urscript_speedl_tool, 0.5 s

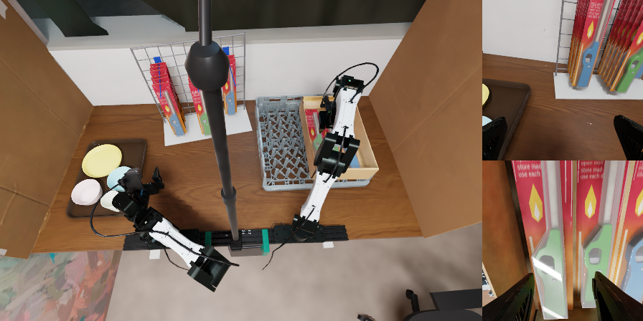R 353 775 583, 1 100 4, 100 -1 -3, 49. L -372 776 393, -10 13 99, 99 -12 11, 91. Camera 976, -1 87 49, 100 1 0

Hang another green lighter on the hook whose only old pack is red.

speedl(in_tool([-0.009, -0.012, 0.048, 0.00, -0.01, -0.03]), a=5) # right
rq_move(114) # right
speedl(in_tool([0.000, 0.000, 0.000, 0.00, 0.00, 0.00]), a=5) # left
rq_move(0) # left
